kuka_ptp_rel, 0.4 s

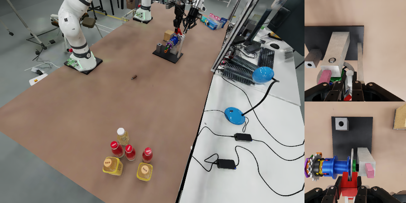R joints 49 42 -9 -61 3 106 -133, 567 0 255, 9 0 -100, 8 100 1, 31. L joints -35 38 7 -80 -38 122 -93, 625 68 223, -7 -50 -86, 99 -11 -1, 13. Camera 834 -1081 767, -20 53 -83, 89 44 6

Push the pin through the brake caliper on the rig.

R: PTP_REL {A1 0.00, A2 0.01, A3 -0.03, A4 -0.03, A5 0.00, A6 0.06, A7 0.00}
R: GRIP(0.7)
L: PTP_REL {A1 -0.19, A2 0.06, A3 0.19, A4 0.06, A5 -0.12, A6 0.00, A7 0.02}
L: GRIP(0.5)
